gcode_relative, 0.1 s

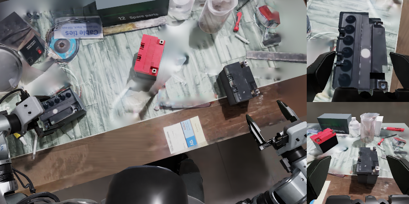R 244 -263 192, 86 44 -25, 44 -90 -7, 82. L 232 289 93, 38 -61 -70, -84 -54 1, 81. Camera 141 8 861, 17 0 -99, 4 -100 0

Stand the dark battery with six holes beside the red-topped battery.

T2 G91 G1 X1.8 Y-2.0 Z-4.8 A0.0 B0.0 C0.0 S81.8
